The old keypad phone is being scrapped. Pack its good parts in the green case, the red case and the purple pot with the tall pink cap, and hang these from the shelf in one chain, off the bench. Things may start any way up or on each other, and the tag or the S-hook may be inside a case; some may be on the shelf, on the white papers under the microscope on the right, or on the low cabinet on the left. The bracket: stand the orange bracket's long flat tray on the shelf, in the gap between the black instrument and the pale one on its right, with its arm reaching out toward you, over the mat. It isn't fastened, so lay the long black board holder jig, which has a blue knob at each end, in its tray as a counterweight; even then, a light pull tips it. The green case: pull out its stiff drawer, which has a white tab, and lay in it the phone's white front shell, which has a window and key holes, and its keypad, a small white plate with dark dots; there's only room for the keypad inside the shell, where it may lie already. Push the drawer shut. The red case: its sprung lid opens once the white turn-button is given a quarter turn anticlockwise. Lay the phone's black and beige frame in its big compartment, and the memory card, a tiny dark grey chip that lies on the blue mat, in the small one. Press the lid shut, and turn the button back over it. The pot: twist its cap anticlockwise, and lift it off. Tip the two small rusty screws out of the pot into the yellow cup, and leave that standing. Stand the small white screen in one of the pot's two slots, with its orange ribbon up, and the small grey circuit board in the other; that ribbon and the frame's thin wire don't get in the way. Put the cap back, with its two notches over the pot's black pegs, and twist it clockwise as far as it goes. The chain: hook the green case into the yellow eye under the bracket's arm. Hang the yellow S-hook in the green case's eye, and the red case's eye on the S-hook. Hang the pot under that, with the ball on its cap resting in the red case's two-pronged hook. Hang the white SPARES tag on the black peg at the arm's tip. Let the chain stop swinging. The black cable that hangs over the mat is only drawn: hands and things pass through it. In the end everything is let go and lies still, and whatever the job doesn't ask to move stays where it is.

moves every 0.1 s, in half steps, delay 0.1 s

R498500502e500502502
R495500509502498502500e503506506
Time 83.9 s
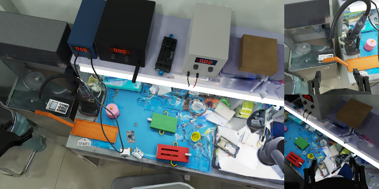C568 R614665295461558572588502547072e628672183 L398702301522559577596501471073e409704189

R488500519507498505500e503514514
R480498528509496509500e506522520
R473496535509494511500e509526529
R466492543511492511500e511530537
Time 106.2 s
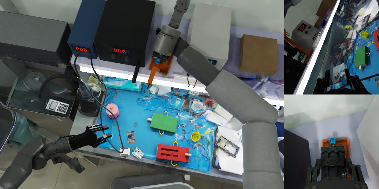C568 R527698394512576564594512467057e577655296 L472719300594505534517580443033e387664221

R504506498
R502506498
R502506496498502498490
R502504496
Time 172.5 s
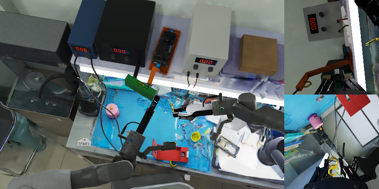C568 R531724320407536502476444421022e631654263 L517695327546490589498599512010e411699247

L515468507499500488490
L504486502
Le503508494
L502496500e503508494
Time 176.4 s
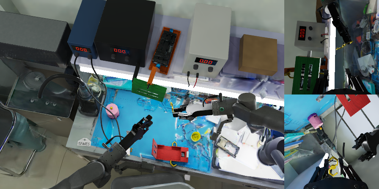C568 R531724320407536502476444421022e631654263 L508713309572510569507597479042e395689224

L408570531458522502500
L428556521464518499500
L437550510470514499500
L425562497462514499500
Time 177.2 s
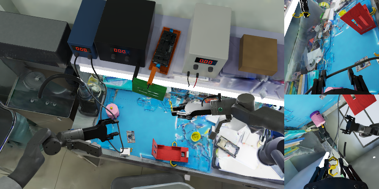C568 R529724322407536508474450418022e631655263 L474742309586542528494563423049e390677223

R462488542542520498490 L385564492457496514500
R457484538542520500490 L386564480455494518500
R455482534542518500490 L387562474454494520500
R458480524536516499490 L393558476454492520500
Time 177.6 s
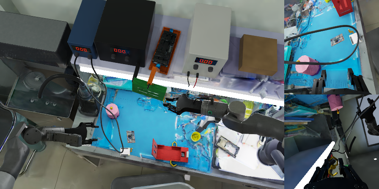C568 R521720332411531532460478411022e630656264 L451756305580559511489533406049e391679226

R461476514530514499490 L396554481454490522500
R467474509526512502490 L423538489465490517500
R470474505522510500490 L447524497477492510500
R484486501512504499490 L476512498490496505500
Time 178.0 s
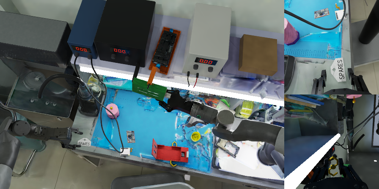C568 R515715336415522548450498413022e628657267 L433766300571570496492503400049e393681231

R494494497 L492502503
hold
hold
hold
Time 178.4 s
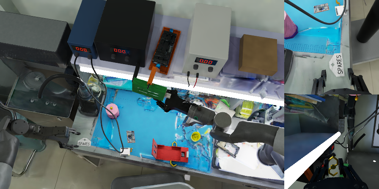C568 R513714336415521549450501413022e628657267 L431766300570571496494500400049e393681233

R493500495487504507490 L510508497
R487500487475508516490 L520516496498498498500
R478500478470508519490 L528526493
R476500478466508521490 L532530495
R478500478477504514490 L524524494
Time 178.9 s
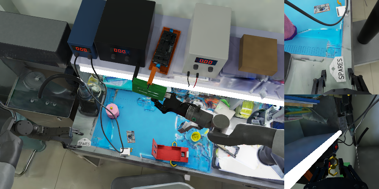C568 R510714334416520551446479419022e627658268 L435770300571571496495500400049e394682233

R482500478491500507490 L516514495e501492508
R488500481504498498490 L508508497500500500478e497488510
R491502485513496491490 L500502500500502502478
R497504494523494486490 L500498500500500500486
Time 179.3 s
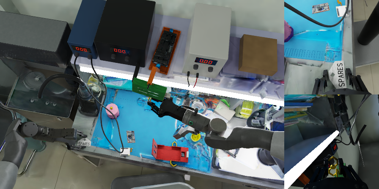C568 R508714330416520550446475420022e627659268 L437773300571571496495500400039e394682234

R500506502531492483490 L500498500500500500492
R505510506527494483490 L500500500500500500492
R505510506521496488490 L500500500500500500492
R503506506511498493490
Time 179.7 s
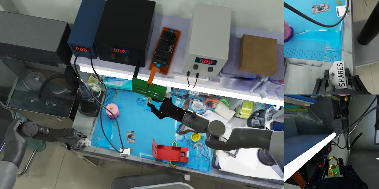C568 R508716330416520550449497414022e626659269 L437772300571571496495500400036e394682235

R500504504 Le499490506
Le499490506
hold
hold
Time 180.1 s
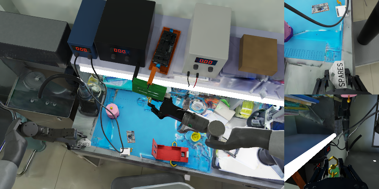C568 R508716330416520550449500414022e626659269 L437772300570571496494499400036e394680235

hold
R500498500500500500514 L500478500
R500498500500500500514 L500456500
R517496490500500500511 L515440509512502499490
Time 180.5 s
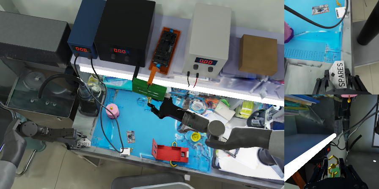C568 R508716330416520550449500414028e626659269 L437770299570571495495499400036e393679234

R532494481 L530434515522504496490
R547516482476508498500 L550414520533506493490
R551534483455512496500 L565394526543508492490
R549544487445516497500 L573380525549510489490
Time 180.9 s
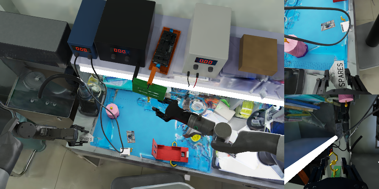C568 R515719327418528549447490416035e630657264 L444755303573568507493518402036e389672227

R547550492441520495500 L575378525549510489490
R547544492442524497529 L574382523547508492490
R550538493444528501529 L575380525549510491490
R552532495446534503519 L574378523549510489490
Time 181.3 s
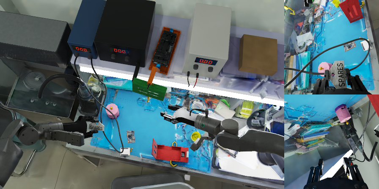C568 R525730324426551544434458437053e633655259 L459731309578557525490552415036e387665219

R554530495448540503500 L575378525549508489490
R552524493452542502500 L574380523549510491490
R549522491452544502500 L574378523549510491490
R552520493454546504500 L574378523549508491490
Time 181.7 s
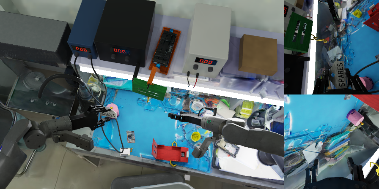C568 R536737322438567542422440480064e635654255 L474706314583540538490579439036e386663217

R551520491456546504500 L576380523551508489490e504528522
R555520491456548504500 L574382523549510489490e507538533
R555518491458550504500 L570390522545510490490
R559520491462552501500 L554414517533506493490
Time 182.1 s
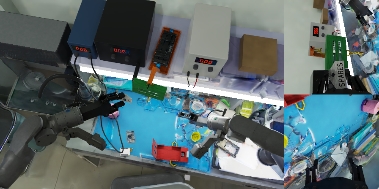C568 R547742319450579536426440529064e637654252 L489682320588520544493596472036e387667222

R559520489464554501500 L537438511524504494490
R555518487466552501500 L518468504512502497490
R551518485470548499500 L506488501
R551518483472550497500
